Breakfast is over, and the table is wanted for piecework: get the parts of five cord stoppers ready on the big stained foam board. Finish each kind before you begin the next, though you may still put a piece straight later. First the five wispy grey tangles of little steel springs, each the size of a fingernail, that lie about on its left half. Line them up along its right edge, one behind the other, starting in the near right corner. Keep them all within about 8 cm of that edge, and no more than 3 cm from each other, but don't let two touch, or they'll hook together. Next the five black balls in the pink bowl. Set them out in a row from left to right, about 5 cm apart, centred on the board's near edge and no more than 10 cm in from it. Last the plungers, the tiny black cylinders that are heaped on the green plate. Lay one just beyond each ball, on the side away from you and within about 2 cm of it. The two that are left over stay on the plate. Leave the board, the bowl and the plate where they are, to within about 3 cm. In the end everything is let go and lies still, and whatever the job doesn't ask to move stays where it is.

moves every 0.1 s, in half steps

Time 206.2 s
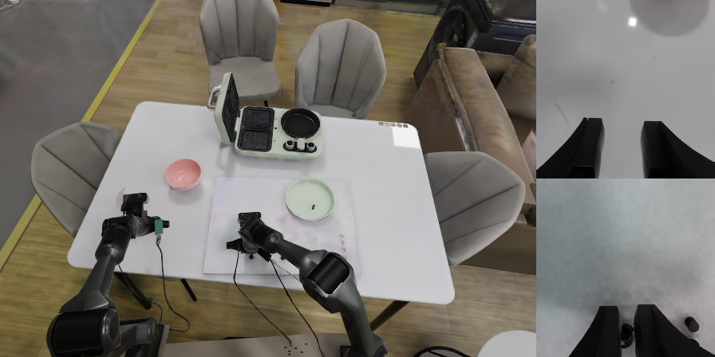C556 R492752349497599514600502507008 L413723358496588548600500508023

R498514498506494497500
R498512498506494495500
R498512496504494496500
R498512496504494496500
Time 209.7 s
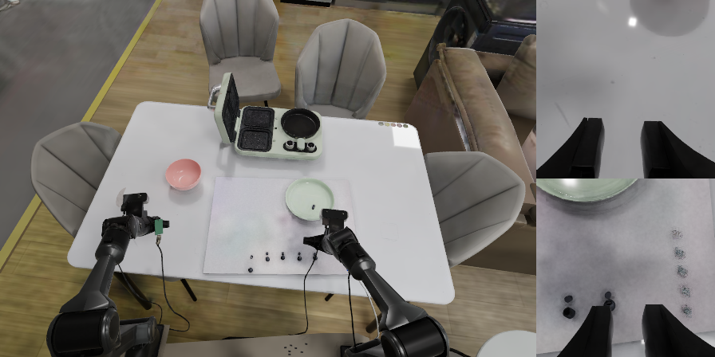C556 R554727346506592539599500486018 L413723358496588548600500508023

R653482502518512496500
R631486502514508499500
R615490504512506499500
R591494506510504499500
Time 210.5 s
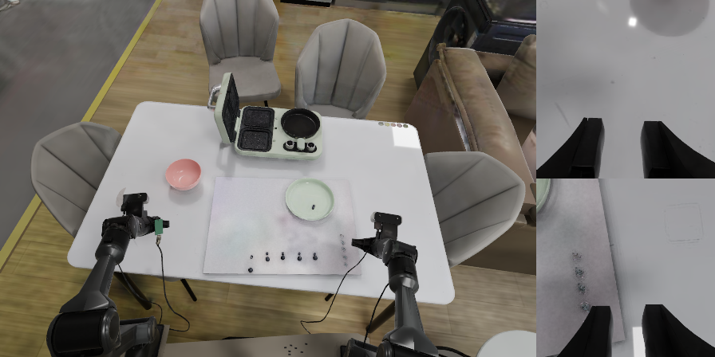C556 R584721343510588547598499481018 L413723358496588548600500508023

R508508517
R504508518
R504508518502504504500
R504510518502504504500
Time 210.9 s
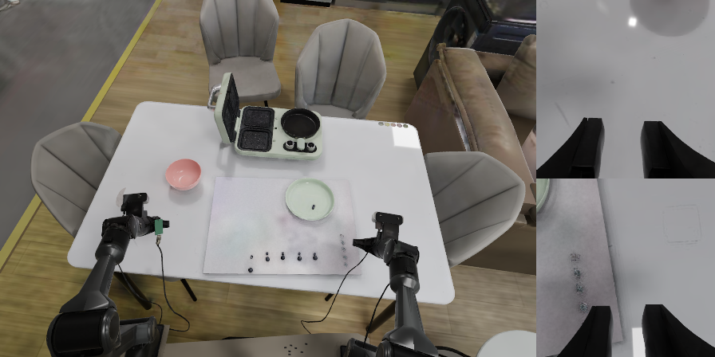C556 R585721343510588547598499481018 L413723358496588548600500508023

R504510518502504504500
R503510516
R503508512
R501504506
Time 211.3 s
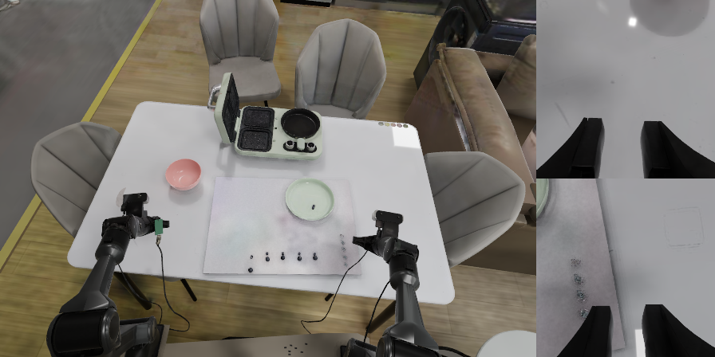C556 R585722345509587548598500480018 L413723358496588548600500508023

hold
hold
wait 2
R490502501
R480504500
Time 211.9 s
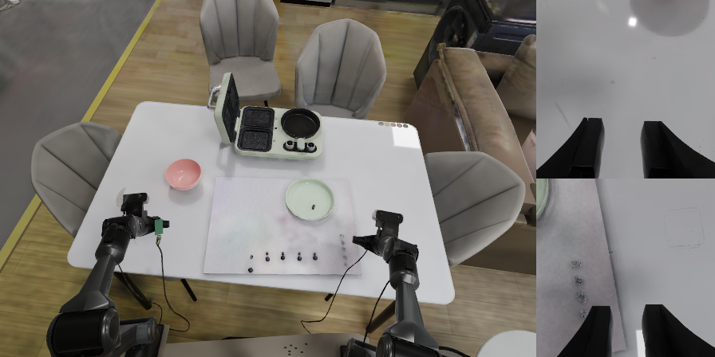C556 R584722346509587548598501479018 L413723358496588548600500508023

R450510501500500500512
R426518499500500500512
R391526496494500501507
R371528494490498501500
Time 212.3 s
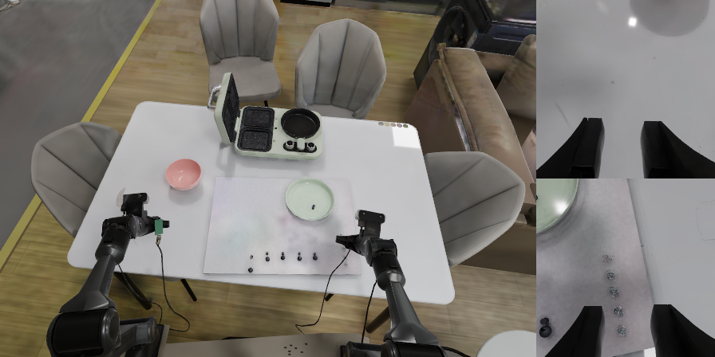C556 R570725347508588547598503480030 L413723358496588548600500508023

R357528493484496501500
R352532489476496500500
R352526489472496499500
R354522489472496499500
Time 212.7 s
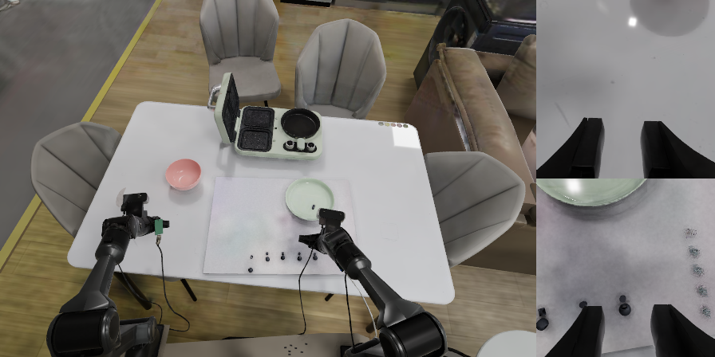C556 R543729347503593538598504483030 L413723358496588548600500508023

R358522487470494497500
R358522485470494497500
R360524483470494497500
R364524480472496497500
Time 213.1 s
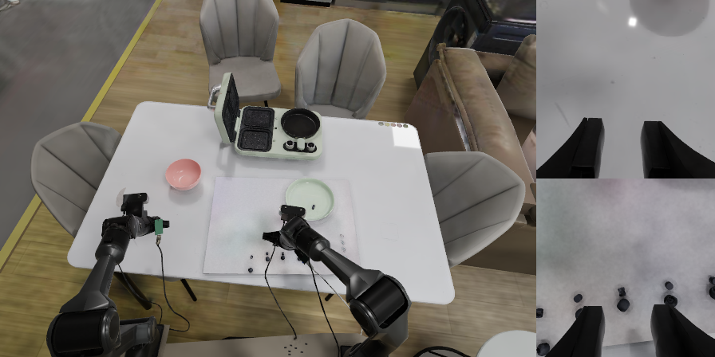C556 R517734348499597524599504486030 L413723358496588548600500508023

R378524481476496496500
R392522482479496494500
R416524482485496493500
R434524484489498493500
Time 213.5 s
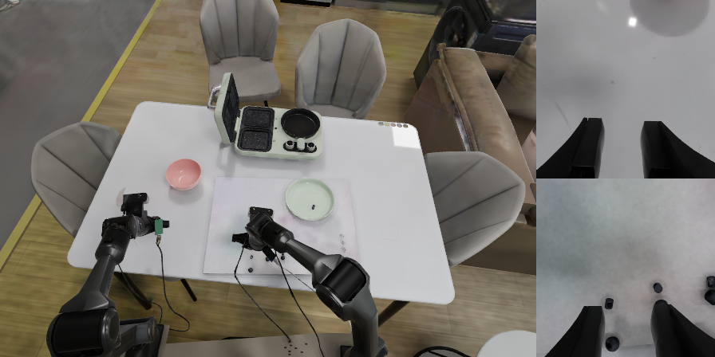C556 R496742347498599514599504488030 L413723358496588548600500508023

R460524484493500493500
R479524486497500492500
R499512488499500494500
R509502491
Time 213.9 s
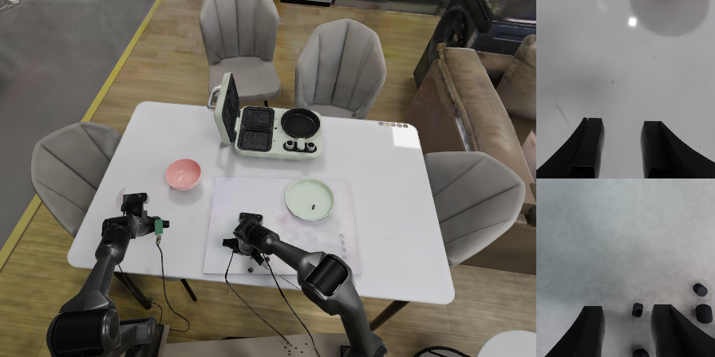C556 R490749346499599511599503487030 L413723358496588548600500508023

R514488495
R515482493501498494500
R517480492501496494500
R517478492501496494500
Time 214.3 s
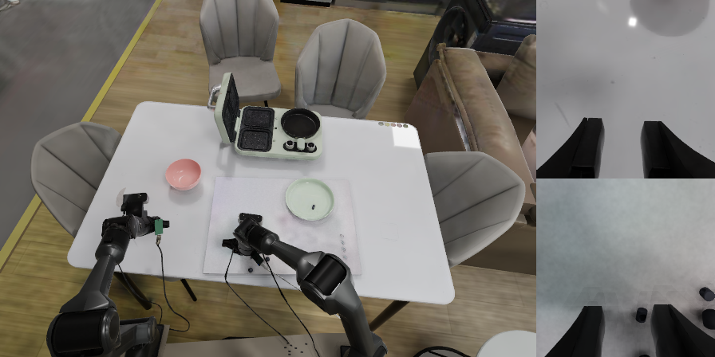C556 R489750346498599512599503487030 L413723358496588548600500508023

R517476492501496494500
R517476490501496494500
R517478492501498494500
R514482495
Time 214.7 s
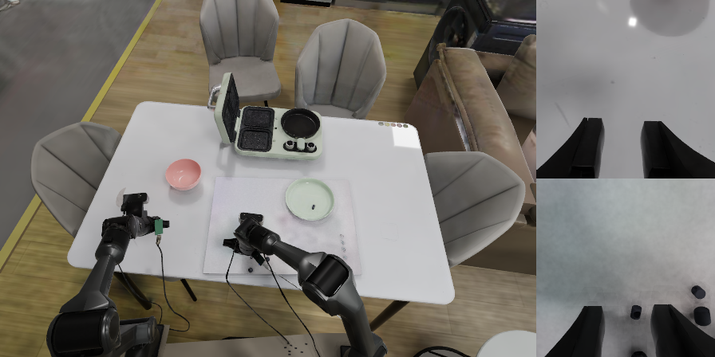C556 R491748346499599513599502487030 L413723358496588548600500508023

R510488495
R506494495
R502500498
R500500500
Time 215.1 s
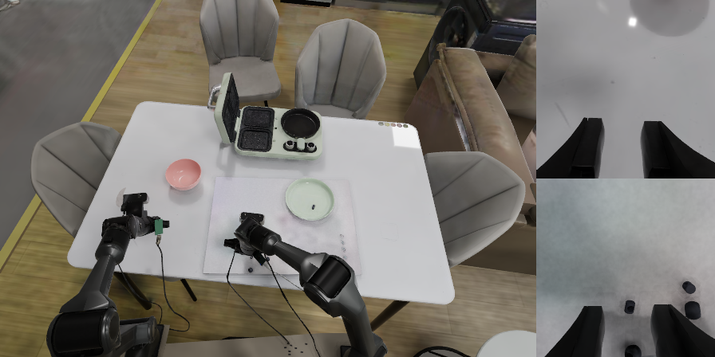C556 R492747345501599513599501488030 L413723358496588548600500508023

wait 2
R500508496498500500495
R499516494498498500495
R501528490498498500494
R499536488498498500495
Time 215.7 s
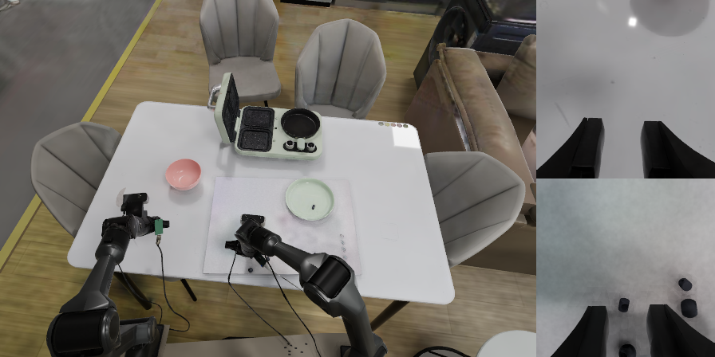C556 R493749344502599511599499488023 L413723358496588548600500508023

R495536494
R494536501
R496534502
R496530504
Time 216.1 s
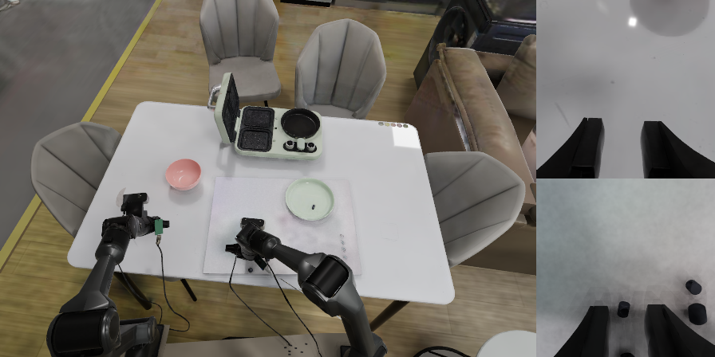C556 R492752343501599511599500489021 L413723358496588548600500508023

R496522504
R496516504
R496512502
R496512502
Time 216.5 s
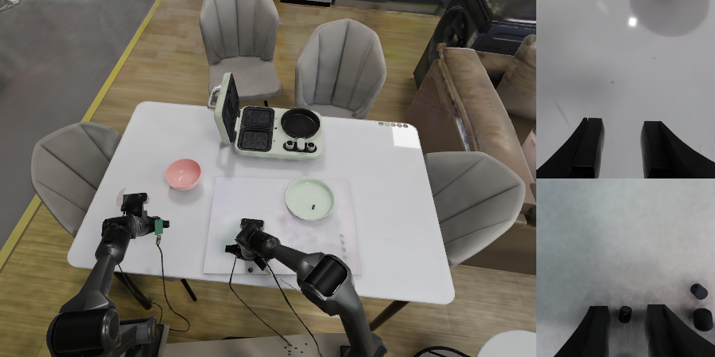C556 R492754344501599511599500489021 L413723358496588548600500508023

R498510502500502500495
R500506500500502500495
R500504500500500500494
R498504500500500500494
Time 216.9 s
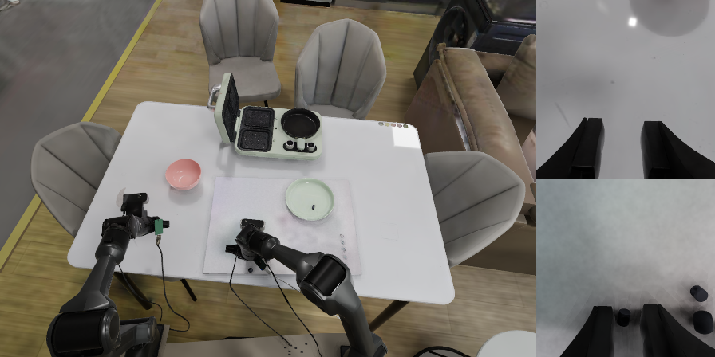C556 R493755344502599511599499489015 L413723358496588548600500508023

R496504500500500502494
R494504501500500502495
R494504501500500502495
R496504500500500502495
